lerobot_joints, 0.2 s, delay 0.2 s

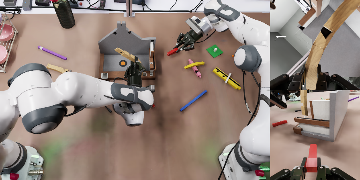R joints -4 66 12 -60 40 92 -124, 635 -278 56, -43 75 -50, 89 45 -8, 23. L joints -71 39 1 -109 109 102 -16, 470 -17 183, 100 -1 0, 1 71 -71, 25. Camera -188 0 1147, 45 -2 -89, -1 -100 1
{"right_j1.pos": -4.1, "right_j2.pos": 66.2, "right_j3.pos": 12.1, "right_j4.pos": -60.1, "right_j5.pos": 40.1, "right_j6.pos": 92.4, "right_j7.pos": -124.4, "right_grip.pos": 27, "left_j1.pos": -70.6, "left_j2.pos": 38.9, "left_j3.pos": 1.3, "left_j4.pos": -109.0, "left_j5.pos": 109.2, "left_j6.pos": 101.8, "left_j7.pos": -15.7, "left_grip.pos": 28}

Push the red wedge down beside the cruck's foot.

{"right_j1.pos": -2.2, "right_j2.pos": 53.3, "right_j3.pos": 9.4, "right_j4.pos": -75.5, "right_j5.pos": 41.5, "right_j6.pos": 97.6, "right_j7.pos": -104.7, "right_grip.pos": 0, "left_j1.pos": -70.6, "left_j2.pos": 38.9, "left_j3.pos": 1.3, "left_j4.pos": -109.0, "left_j5.pos": 109.2, "left_j6.pos": 101.8, "left_j7.pos": -15.7, "left_grip.pos": 0}
